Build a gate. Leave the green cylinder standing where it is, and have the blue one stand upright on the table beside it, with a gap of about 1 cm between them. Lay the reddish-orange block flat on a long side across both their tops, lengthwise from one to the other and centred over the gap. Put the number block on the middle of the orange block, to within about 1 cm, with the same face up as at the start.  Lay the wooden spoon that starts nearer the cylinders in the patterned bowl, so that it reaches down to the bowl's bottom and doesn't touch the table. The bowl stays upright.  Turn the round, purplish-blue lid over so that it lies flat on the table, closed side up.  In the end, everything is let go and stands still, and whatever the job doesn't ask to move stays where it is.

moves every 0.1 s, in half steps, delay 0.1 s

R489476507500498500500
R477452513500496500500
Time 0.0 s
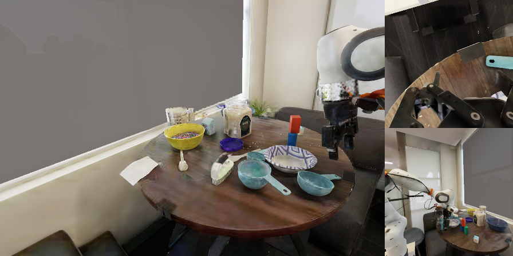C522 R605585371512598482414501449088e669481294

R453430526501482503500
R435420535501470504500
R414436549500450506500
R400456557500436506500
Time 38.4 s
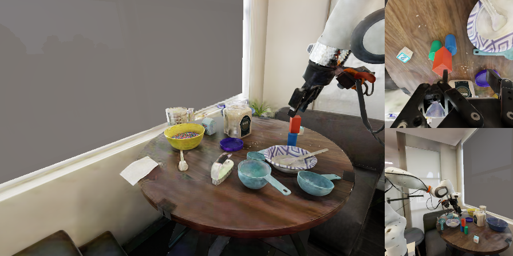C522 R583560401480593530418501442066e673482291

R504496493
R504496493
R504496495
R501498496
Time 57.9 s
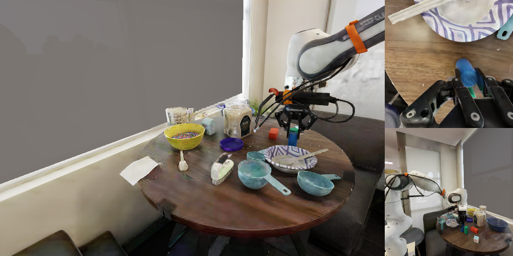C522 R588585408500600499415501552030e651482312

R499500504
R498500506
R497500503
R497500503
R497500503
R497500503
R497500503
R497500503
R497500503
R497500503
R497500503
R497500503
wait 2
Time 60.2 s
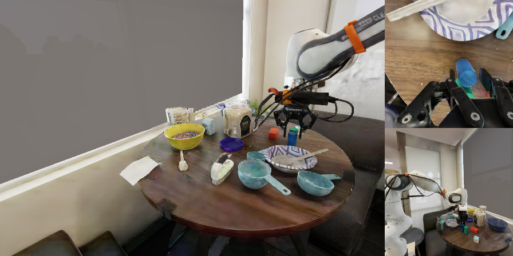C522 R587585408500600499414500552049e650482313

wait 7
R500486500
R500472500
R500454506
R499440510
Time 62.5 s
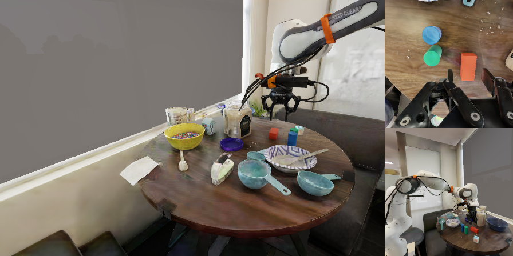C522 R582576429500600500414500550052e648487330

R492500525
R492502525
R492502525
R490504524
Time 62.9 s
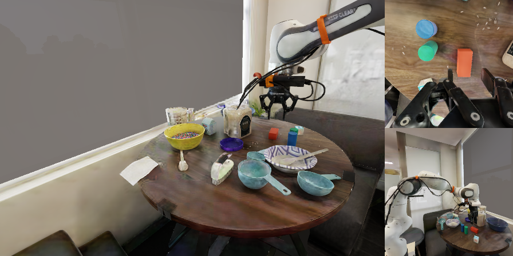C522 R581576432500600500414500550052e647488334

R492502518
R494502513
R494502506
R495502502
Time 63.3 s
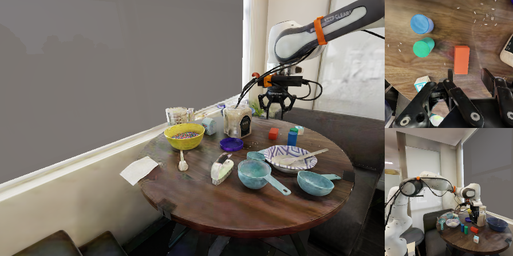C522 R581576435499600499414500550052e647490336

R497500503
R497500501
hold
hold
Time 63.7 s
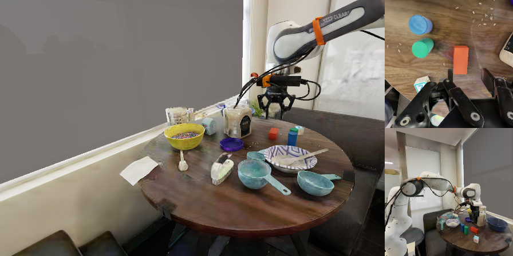C522 R580576435500600499414500551052e646490336

hold
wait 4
R501514498
R501526496500502500500
R500546494
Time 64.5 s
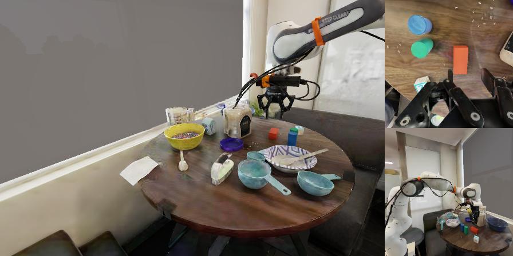C522 R580576435500600499415501552052e646490337

R501564492502504501500
R502572494
R502574494
R503562497
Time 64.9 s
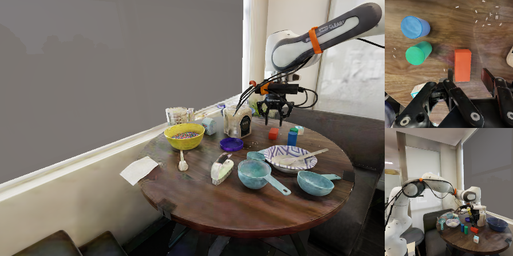C522 R580584434501600498415502553052e646491339

R503550497
R503536497
R501526498
R501516498
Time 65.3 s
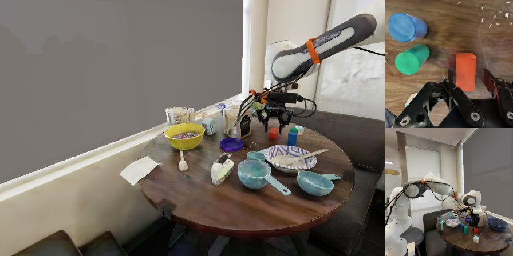C522 R580591434501600497416502553052e645492340

R501510498
R501508498
R503508499
R503506497504500501460
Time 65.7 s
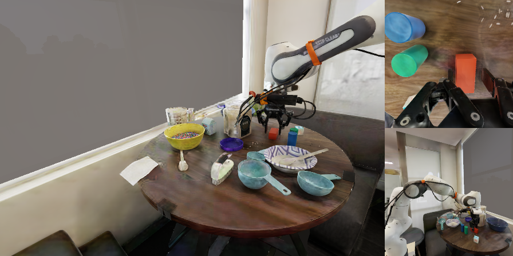C522 R580592435500600498416501554052e645492340

R504502495503500499460
R504496495503500499460
R504494495501500498461
R504492495500500500470
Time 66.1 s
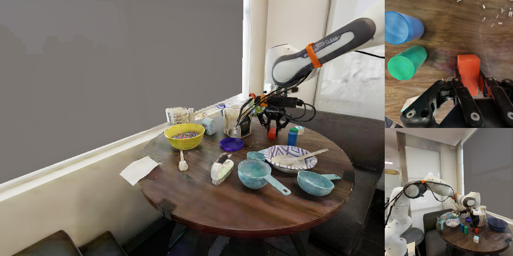C522 R580594434500600499416501554029e645492340

R503494497500500500471
R503496499500500500471
hold
hold
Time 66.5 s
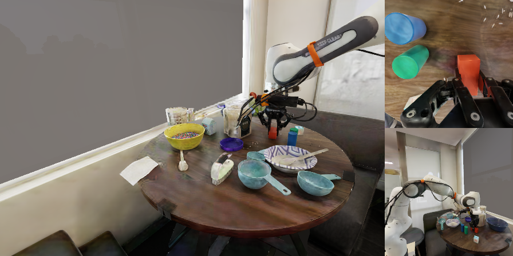C522 R581593434501600500416501554029e646492339

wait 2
R498486499
R499470497
R500444494
R505424487
R507410473
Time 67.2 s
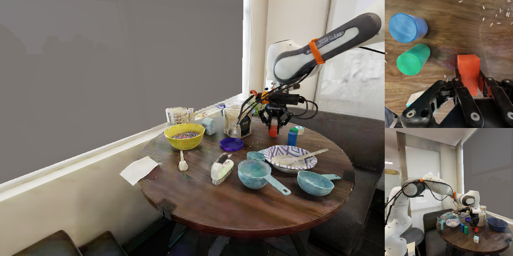C522 R581589434501600501416500554029e646490337

R511404461
R511414455
R513428456
R510456465495496502490
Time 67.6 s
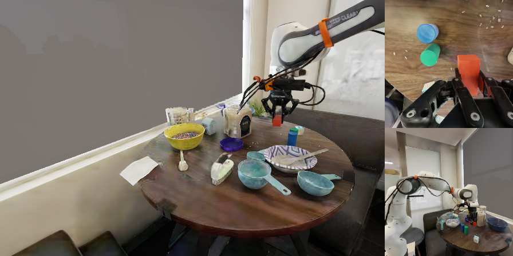C522 R583576430501600502417500555029e647487330

R506480477495496502490
R503498484493496502490
R501504490493496502490
R501504492493496502490
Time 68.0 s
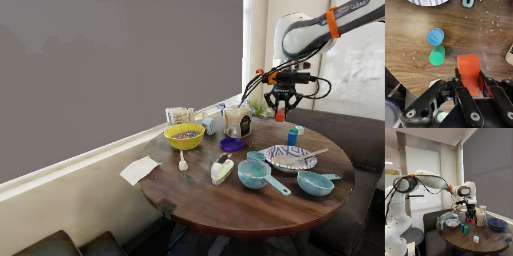C522 R584572427501600502417500555029e648486326

R500502494495496502490
R499500496
hold
hold
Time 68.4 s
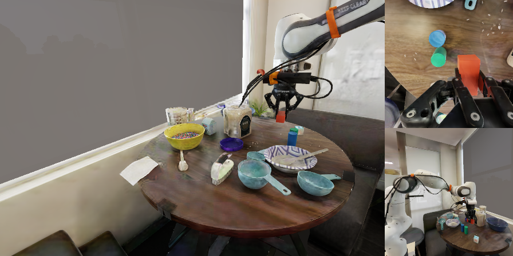C522 R584572426500600500416500554029e648486326

hold
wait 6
R506500483
R512500464
R522502448
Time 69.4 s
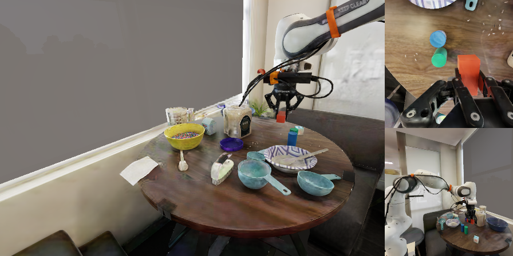C522 R584572426500600499416500554029e649485326

R529502440
R531504441
R526504454
R524508462
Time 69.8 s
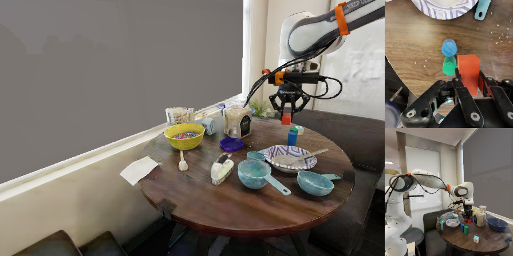C522 R586572418500600497416501554029e650484320

R519512470
R516514478
R512512483
R510514491
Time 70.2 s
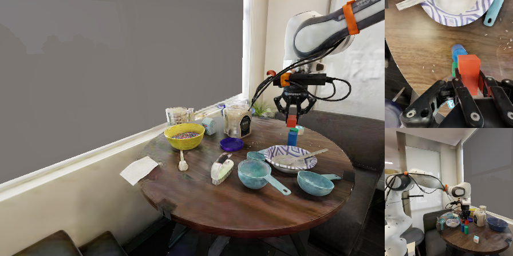C522 R589573414501600497416502554029e651482316

R508518494
R505516498
R504516499
R504514501
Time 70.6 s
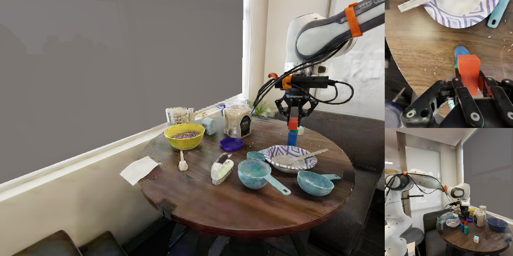C522 R589575412501600497416502554029e651482314

R503510503
R503508503
R501506503
R501504503
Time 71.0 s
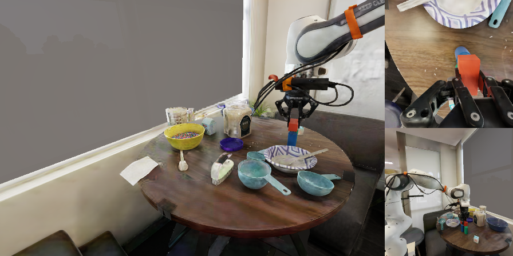C522 R589576412501600497416502554029e651482314

R501504503
R501504503
hold
hold
hold
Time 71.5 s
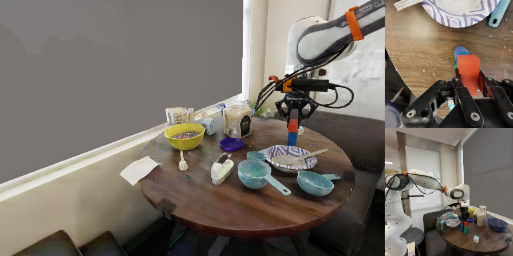C522 R589577413500600499416501554029e651482314

hold
hold
hold
hold
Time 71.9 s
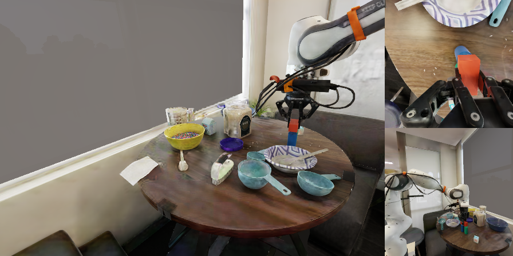C522 R590576412500600500416500554029e651482313

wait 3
R497504501
R497508501
R497510501
R497510501
R497508501
R497506501
R497504503498500499519
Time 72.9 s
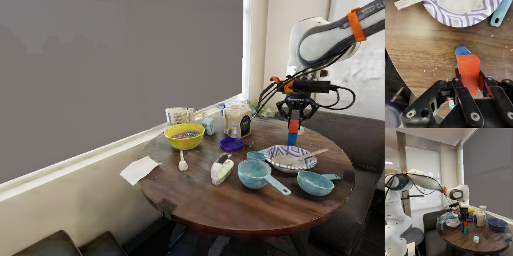C522 R590577412500600500416500554029e651482313

R497504503498500499519
R497504503500500500519
R497504503500500500512
R497502503
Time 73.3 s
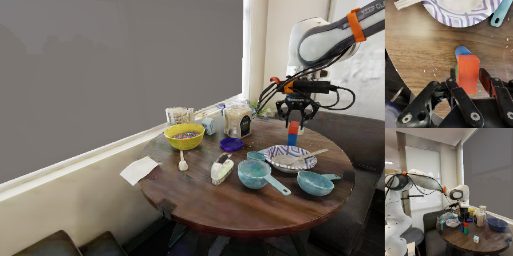C522 R590578412500600500416500554046e651482313

hold
hold
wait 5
R501482503
R501468503
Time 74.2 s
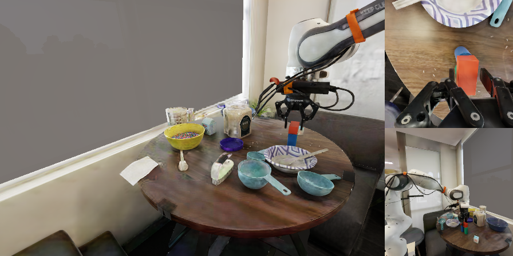C522 R590578413500600500416500554048e651482313

R506450506
R515438507497496497500
R534448524497488497500
R551462543497480497500
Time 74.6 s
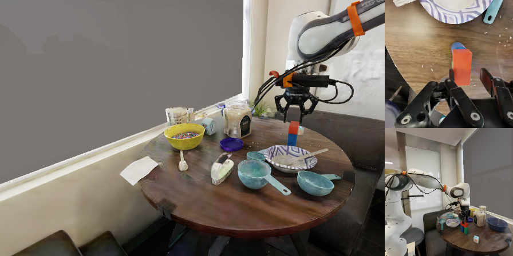C522 R590572415499600501415499553048e651482314

R548480538497482497500
R553500548497480497500
R555514555496476494500
R560518560496474494500
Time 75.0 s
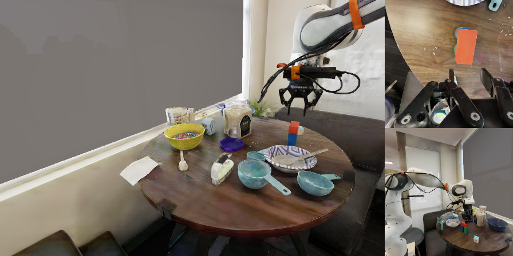C522 R596569422498600501411498545048e652482316

R548516550497478497500
R541518546497482497500
R533516539499482497500
R530516536499484497500
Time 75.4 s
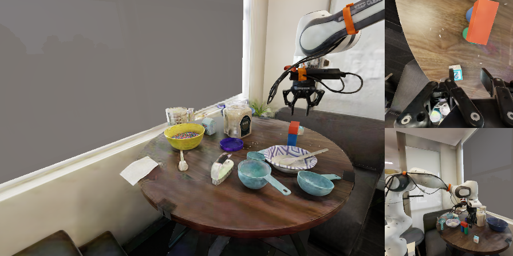C522 R603572429499600500407499536048e652484321

R527514532501486498500
R526514530501488498500
R520510522501492498500
R515510518501494498500
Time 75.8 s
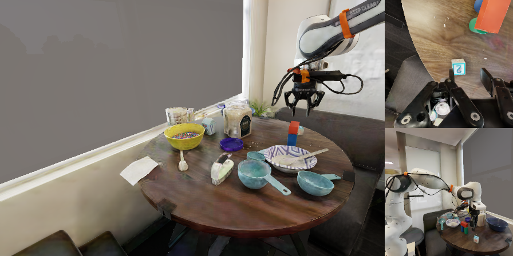C522 R606574433499600499405500530048e652484325

R514510515501494498500
R513512513501494498500
R514514513501494498500
R514516513
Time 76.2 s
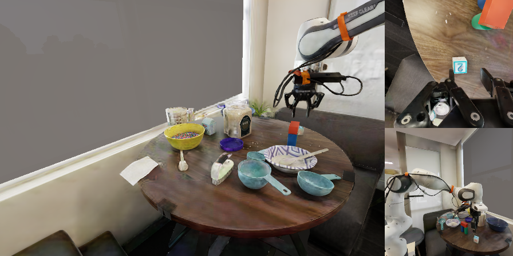C522 R607576435499600499404500528048e652485326

R513512511
R512506508
R511502506
R509498503
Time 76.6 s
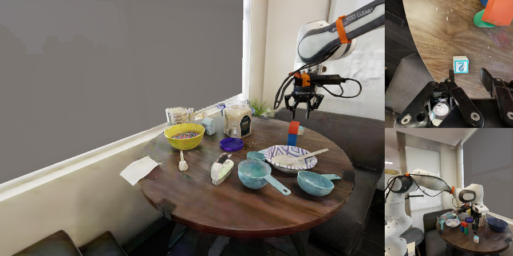C522 R608578435499600499404500527048e652485327

R509498503
R509498503
R508498503
R504498501
hold
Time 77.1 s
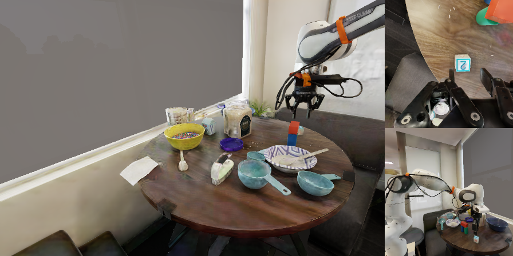C522 R609578436500600499404500527048e652485327

hold
hold
hold
hold
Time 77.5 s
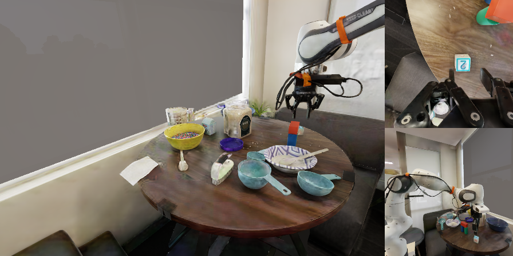C522 R609578436500600499404500526048e653485327

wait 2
R500516500
R498532499
R498554499
R497574497
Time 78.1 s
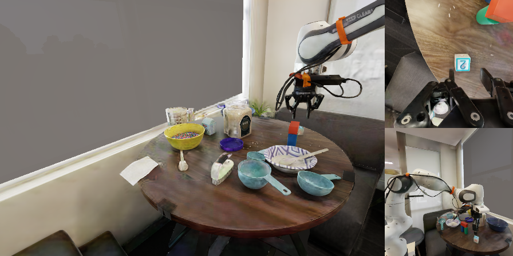C522 R608579436500600499403500526048e652486328

R499578496
R500572494
R500556494
R500540494
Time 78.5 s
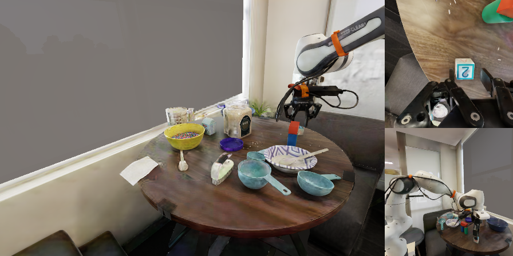C522 R608589437500600499403500526048e652487331

R500524494
R500514494
R501510492
R501510492
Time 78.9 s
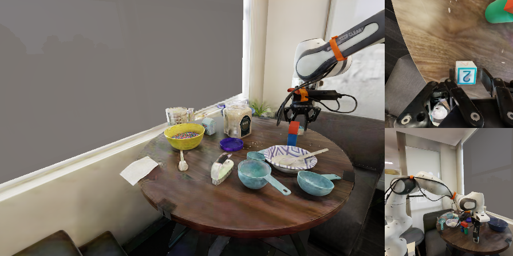C522 R608592437500600499403500525048e652487332

R501508492501504498460
R500506494501504498460
R499502496501504498460
R501498498500502500465
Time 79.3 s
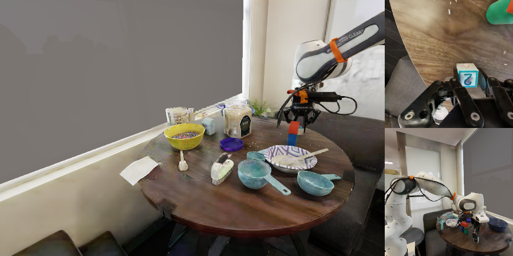C522 R608593436500600499404500527033e652487332

R503498499500502500470
R503498499500500500470
R503498499500500500470
hold
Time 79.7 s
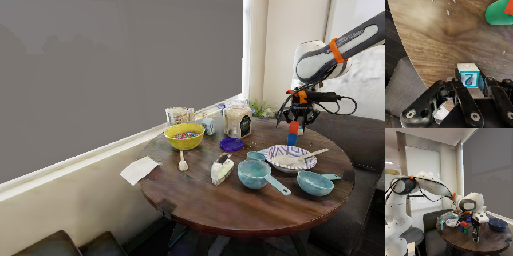C522 R608593436500600499404501527030e652487332

hold
hold
hold
R499478497
R499460497
